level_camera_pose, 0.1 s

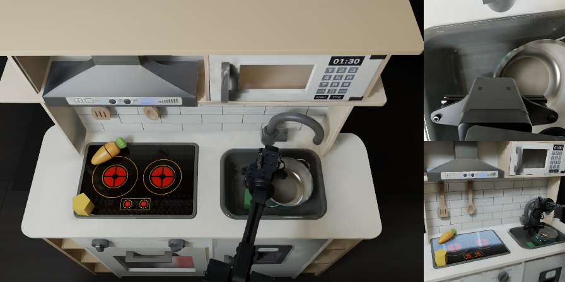R 110 832 369, 3 98 19, 99 -1 -13, 7. Camera 842, -1 87 49, 100 1 0
R527708342503598519599499487007

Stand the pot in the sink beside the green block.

R528712342502598517599500486000
